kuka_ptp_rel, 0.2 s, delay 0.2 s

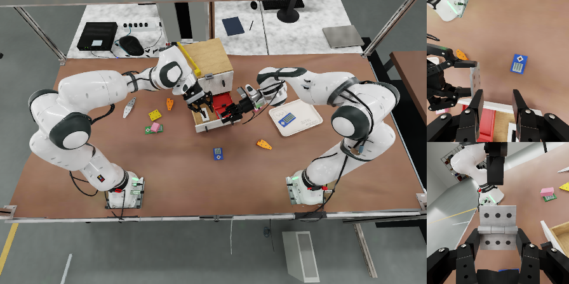R joints 28 1 7 -139 88 112 -109, 285 -45 259, -37 88 -31, 86 20 -46, 54. L joints -45 -1 -2 -120 -39 118 134, 292 33 313, -35 -44 -83, -37 88 -31, 40. Camera -274 -8 1192, 41 1 -91, -1 -100 -2

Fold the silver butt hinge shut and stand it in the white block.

R: PTP_REL {A1 -0.02, A2 0.10, A3 0.00, A4 0.09, A5 0.00, A6 -0.02, A7 -0.05}
R: GRIP(14.0)
L: PTP_REL {A1 0.00, A2 0.00, A3 0.00, A4 0.00, A5 0.00, A6 -0.05, A7 0.00}
